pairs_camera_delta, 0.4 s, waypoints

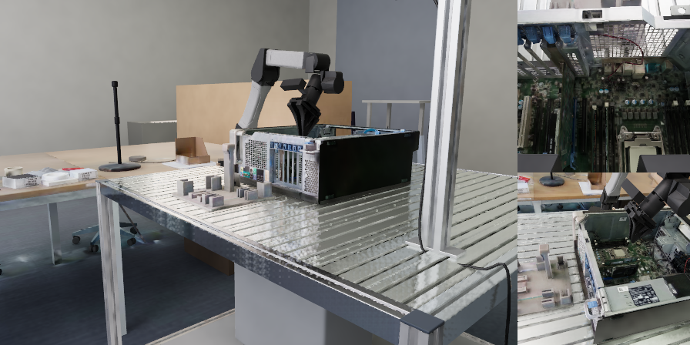R 148 -124 1353, -44 87 -22, -61 -11 79, 15. Camera 283, 0 -98 -18

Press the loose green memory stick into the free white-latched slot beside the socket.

done
